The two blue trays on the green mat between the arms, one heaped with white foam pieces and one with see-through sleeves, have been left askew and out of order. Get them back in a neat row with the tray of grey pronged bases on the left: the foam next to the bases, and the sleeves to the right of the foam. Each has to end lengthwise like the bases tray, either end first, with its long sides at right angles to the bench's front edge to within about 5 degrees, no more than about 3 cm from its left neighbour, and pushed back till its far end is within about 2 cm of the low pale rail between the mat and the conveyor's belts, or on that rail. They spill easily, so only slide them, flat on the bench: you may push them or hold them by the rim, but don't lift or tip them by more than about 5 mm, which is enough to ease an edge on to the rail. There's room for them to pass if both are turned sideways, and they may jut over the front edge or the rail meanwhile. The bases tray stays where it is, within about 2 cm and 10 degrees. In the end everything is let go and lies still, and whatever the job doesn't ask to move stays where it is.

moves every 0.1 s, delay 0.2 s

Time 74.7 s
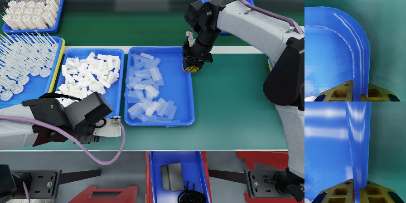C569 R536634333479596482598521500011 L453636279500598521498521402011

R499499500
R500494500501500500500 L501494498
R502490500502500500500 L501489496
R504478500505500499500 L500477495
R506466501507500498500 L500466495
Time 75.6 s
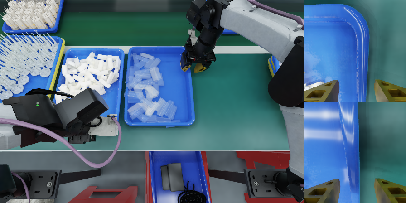C569 R539630332482597486598518501039 L452627279502598522499522402040

R520457492515502497500 L488461489498495501500
R521464492515502497500 L487464490499494500500
R520472492514502497500 L488471491499494500500
R516475496514502498500 L490477493499494499500
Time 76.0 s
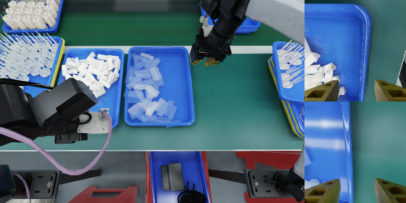C569 R545616329485599497599515502039 L450615277503597522503522403040

R512479500513502499500 L492482495499494499500
R507483503510501500500 L495486497500496499500
R506485503509501500500 L497486498500496499500
R506487502508501500500 L498486500501497498500
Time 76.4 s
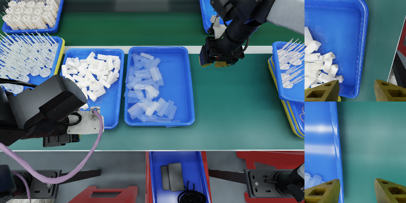C569 R550611325488599505599511503039 L447610275502598522507521403040

R508486499508501500500 L498486500501497498500
R507484500509501501500 L498486501501496497500
R505484502508501501500 L499487501501497498500
R504485503508501501500 L499488501501497498500
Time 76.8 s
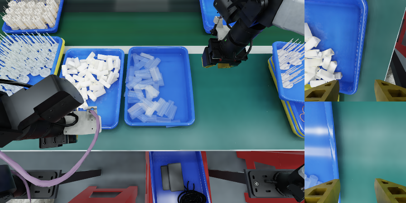C569 R552611323490599508599510503039 L446609274502598521509521403040

R504487502507501501500 L500488501501497498500
R504488502507501501500 L500489501501497498500
R503487503506501501500 L501489502501498498500
R501487505506500501500 L501490502501498498500
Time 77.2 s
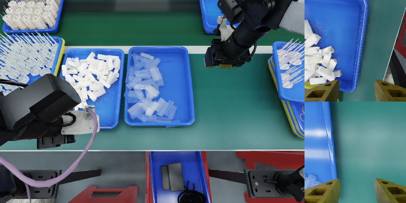C569 R554610323490599510599510503039 L445608274501598521511521403040

R500487504506500501500 L502490502502498498500
R500488504506500501500 L502490502502499498500
R500488504506500501500 L502490502
R500488504505500501500 L502490502
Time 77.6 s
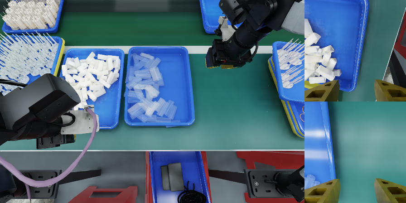C569 R554610323490599511600510502039 L445608274501598521512521403040

R500487503505500501500 L502491502
R500487503505500501500 L502491502
R500487503505500501500 L501492502
R500487503505500501500 L501493502
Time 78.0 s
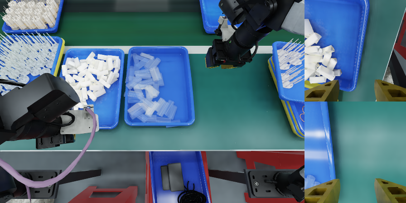C569 R554610323490599511600510502039 L445607274502598522512521403040

R500487503505500501500 L501493502
R499488503505500501500 L501493502
R499492503504500501500 L501493502
R499497502 L501493501
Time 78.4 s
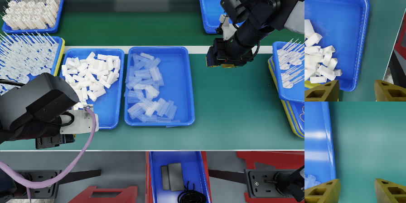C569 R555608323490599513599510502039 L445607274502598522512522403040

L501495501
L500497501
hold
hold
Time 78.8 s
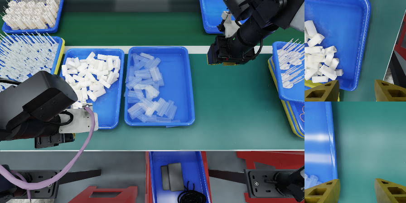C569 R555606323489598516599511503039 L446606275503597523513522403040

hold
hold
hold
hold
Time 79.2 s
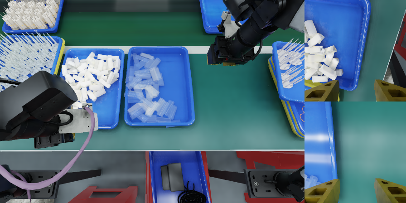C569 R555607324489598516599510503039 L445606275503597523513522403040

hold
hold
hold
hold
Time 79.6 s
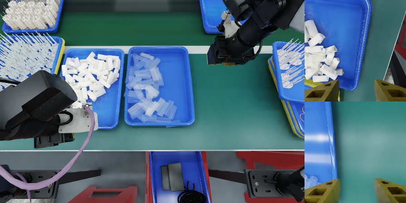C569 R554607324489598516599511503039 L445605275503597523513522403040

hold
hold
hold
hold
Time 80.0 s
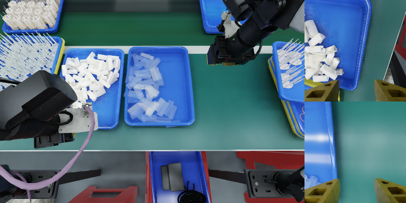C569 R555607324489598516599510503039 L445605275503597523513522403040

done
